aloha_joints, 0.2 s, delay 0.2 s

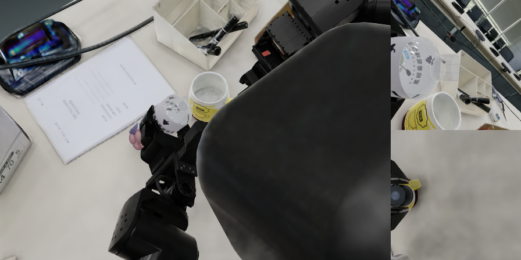R joints -31 -63 57 -107 52 -42 53, 356 -234 137, 16 19 -97, 5 98 20, 31. L joints -8 18 -59 -96 -10 27 14, 436 -85 131, 80 -50 -34, -60 -58 -55, 66. Camera 73 119 944, 34 -26 -90, -61 -79 0
[-0.148, 0.321, -1.027, -1.682, -0.171, 0.465, 0.244, 0.61, -0.543, -1.096, 0.987, -1.863, 0.913, -0.735, 0.925, 0.29]

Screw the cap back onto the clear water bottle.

[-0.134, 0.326, -1.017, -1.689, -0.163, 0.456, 0.244, 0.23, -0.609, -1.086, 0.887, -1.991, 1.038, -0.877, 0.723, 0.00]
